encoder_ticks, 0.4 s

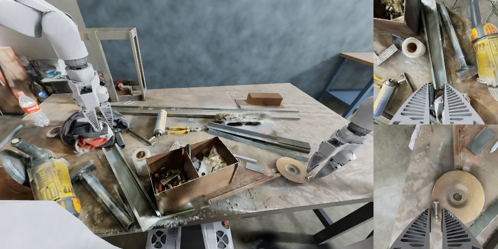R joints -30 -81 -74 -69 -3 34 71, 155 -531 43, -5 11 -99, 94 34 0, 26. L joints -53 55 153 -93 -4 -36 -61, 241 350 234, 5 3 -100, -50 87 0, 34. Base. Camera -222 24 620, 78 0 -63, 0 -100 1
1706,1123,1203,1266,2016,2433,2852,26,1450,2674,3787,985,1997,1636,1352,34,0,0,2048

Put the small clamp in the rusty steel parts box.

1745,1132,1128,1277,2013,2433,2818,26,1450,2674,3787,985,1997,1636,1352,35,0,0,2048
